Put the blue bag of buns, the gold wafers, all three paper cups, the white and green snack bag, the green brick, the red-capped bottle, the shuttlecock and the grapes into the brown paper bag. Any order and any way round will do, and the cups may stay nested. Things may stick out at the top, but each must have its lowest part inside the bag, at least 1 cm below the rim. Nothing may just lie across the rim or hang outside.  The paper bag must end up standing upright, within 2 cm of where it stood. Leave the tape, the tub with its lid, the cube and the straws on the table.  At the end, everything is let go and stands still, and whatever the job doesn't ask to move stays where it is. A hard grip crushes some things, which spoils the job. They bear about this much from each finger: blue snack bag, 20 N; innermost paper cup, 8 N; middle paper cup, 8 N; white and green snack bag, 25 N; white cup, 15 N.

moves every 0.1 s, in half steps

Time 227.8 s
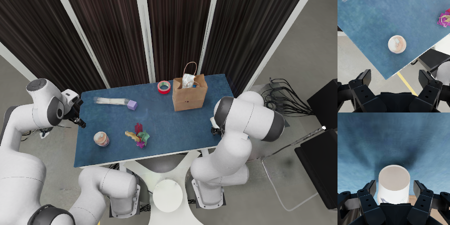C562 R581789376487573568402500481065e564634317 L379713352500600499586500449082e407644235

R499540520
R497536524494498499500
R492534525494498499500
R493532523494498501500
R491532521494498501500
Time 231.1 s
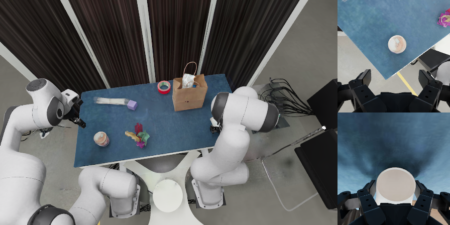C562 R581794381487574566402501479065e563637325 L379713352500600499586500449082e407644235

hold
hold
hold
hold
R499498508
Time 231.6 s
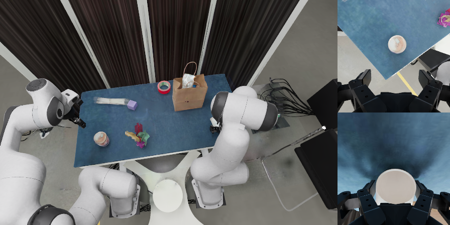C562 R581795381487574566402500480065e563638326 L379713352500600499586500449082e407644235

R498498514
R495498523
R494500527
R494500527
R496500526
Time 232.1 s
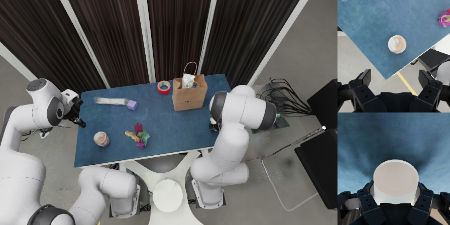C562 R579793386487573567402500480065e562638327 L379713352500600499586500449082e407644235

R497490520
R500482516
R500474512
R501466510
R501446506
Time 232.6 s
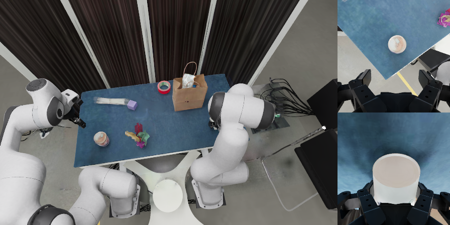C562 R579792389487575565402500481065e561638326 L379713352500600499586500449082e407644235

R499428504
R499412504
R497402504504494501500
R499402510506490501500
R502406514506486501500
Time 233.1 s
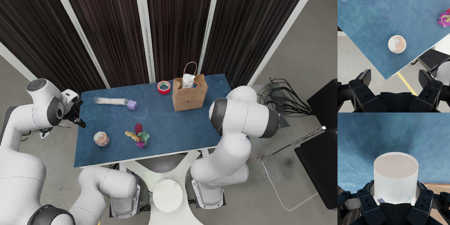C562 R580781393487574566402500481065e560633317 L379713352500600499586500449082e407644235

R505418523508480503500
R507426533508478503500
R514430544510476503500
R521432551512474502500
R520430555512474504500
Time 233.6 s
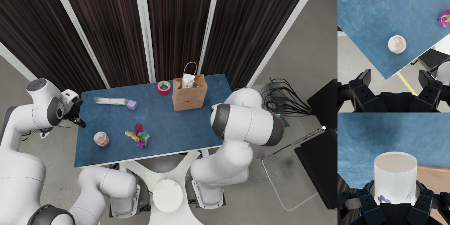C562 R580769403477571566405499468065e560631310 L379713352500600499586500449082e407644235

R520428555514474504500
R517422553514472504500
R513418550511472506500
R510412546511472506500
R506406541511472506500
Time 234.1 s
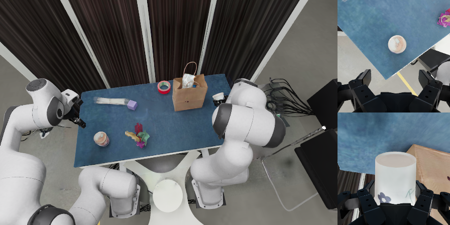C562 R581757415463566566412498453065e561631309 L379713352500600499586500449082e407644235

R499396536511472506500
R496390532511470506500
R487382522511470506500
R482378516509472505500
R475376505509472507500
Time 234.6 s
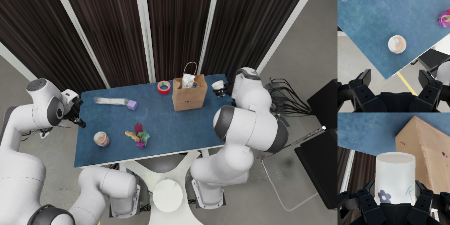C562 R576739425450559563421498439065e561630305 L379713352500600499586500449082e407644235

R468374496507474507500
R462378486507472505500
R457382478507472505500
R443390474507470505500
R433398472507468507500
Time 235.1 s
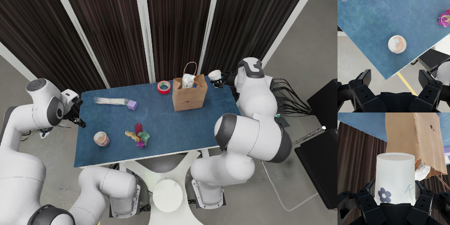C562 R566717427436552557432497426065e561629298 L379713352500600499586500449082e407644235

R422424479507462507500
R415448484507458507500
R441474486503468505500
R452500493504468503500
R462518501504468503500
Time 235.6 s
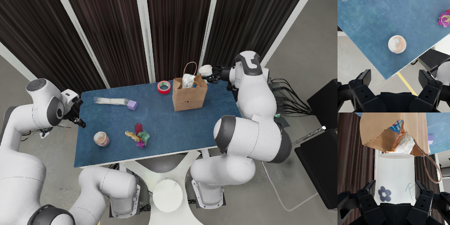C562 R551708427422544545448495415065e560629298 L379713352500600499586500449082e407644235

R473524502504472501500
R479526509504474501500
R482524510506478501500
R485516508508480501500
R491510505508484501500
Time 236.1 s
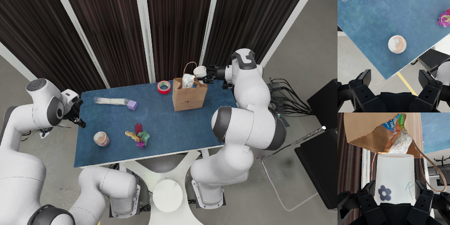C562 R544712429416542534460494408065e560630307 L379713352500600499586500449082e407644235

R495506503508486501500
R497502504508488501500
R497502504508490503500
R497502504508490503500
R498502502508490503500
